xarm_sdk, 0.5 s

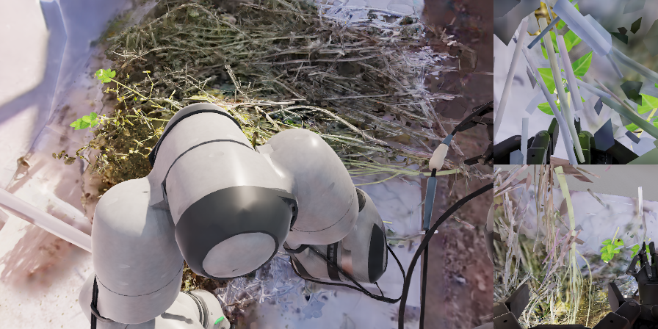R 508 -359 251, -7 56 -82, -99 -12 0, 89. L 276 -237 32, -2 -41 -91, 99 14 -8, 21. Camera 65 -4 915, 42 19 -89, 22 -97 -11
right.set_servo_cartesian([508.4, -358.6, 251.0, 179.9, 34.5, -83.0])
right.set_gripper_position(850)
left.set_servo_cartesian([276.3, -237.1, 31.9, -174.9, 23.5, 99.8])
left.set_gripper_position(204)

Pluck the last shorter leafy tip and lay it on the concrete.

right.set_servo_cartesian([508.5, -358.6, 251.0, 180.0, 34.5, -83.0])
right.set_gripper_position(848)
left.set_servo_cartesian([275.4, -236.5, 109.8, -174.8, 23.4, 99.9])
left.set_gripper_position(226)
